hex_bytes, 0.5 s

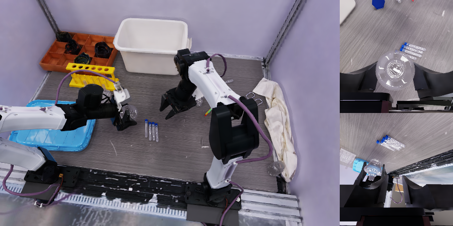R -12 662 420, -30 95 -4, 54 14 -83, 35. L -156 731 452, 81 47 37, 40 2 -91, 74. Camera 828, 0 85 53, 100 0 0

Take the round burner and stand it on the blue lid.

8EB9947A87B38CD5D69626B36375EA8EC7AA77899E
